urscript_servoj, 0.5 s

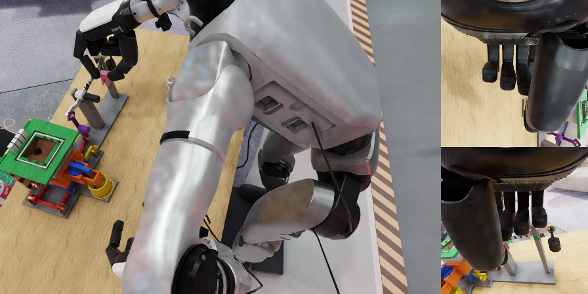R joints -37 -26 -7 -48 -61 21 50, 282 -76 336, 6 50 -87, 99 10 12, 13, tips 5 98 210, -9 156 198, -14 79 131, -32 79 122, -51 87 115. L joints -21 87 -80 -10 -61 -64 40, 139 200 279, 56 -83 -7, -71 -52 48, 59, tips -52 -77 190, -71 -190 183, -50 -79 119, -66 -78 108, -83 -83 96. Camera -54 359 879, 8 -48 -87, -99 -17 0
servoj([-0.6385, -0.4495, -0.1240, -0.8417, -1.0571, 0.3666, 0.8813]) # right
rq_move(223) # right
set_thumb([0.005, 0.098, 0.210]) # right
set_index([-0.009, 0.156, 0.198]) # right
set_middle([-0.014, 0.079, 0.131]) # right
set_ring([-0.032, 0.079, 0.122]) # right
set_little([-0.051, 0.087, 0.115]) # right
servoj([-0.3597, 1.5255, -1.4003, -0.1702, -1.0584, -1.1231, 0.6928]) # left
rq_move(112) # left
set_thumb([-0.052, -0.077, 0.190]) # left
set_index([-0.071, -0.190, 0.183]) # left
set_middle([-0.050, -0.079, 0.119]) # left
set_ring([-0.066, -0.078, 0.108]) # left
set_little([-0.083, -0.083, 0.096]) # left

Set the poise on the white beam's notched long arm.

servoj([-0.9911, -0.3671, 0.0794, -0.7507, -1.4886, 0.5980, 1.2347]) # right
rq_move(255) # right
rq_move(104) # left
set_index([-0.071, -0.189, 0.184]) # left
